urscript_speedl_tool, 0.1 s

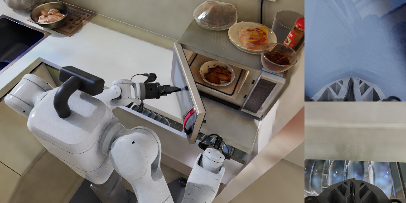R 311 1026 473, 34 69 64, 88 0 -47, 0. L 118 786 634, 97 17 19, 24 -86 -46, 0. Camera 951, 0 81 59, 100 0 0

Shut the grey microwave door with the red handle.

speedl(in_tool([-0.043, 0.000, -0.032, -0.01, -0.16, 0.01]), a=5) # right
rq_move(255) # right
speedl(in_tool([-0.002, 0.009, 0.027, 0.01, 0.02, -0.01]), a=5) # left
rq_move(253) # left
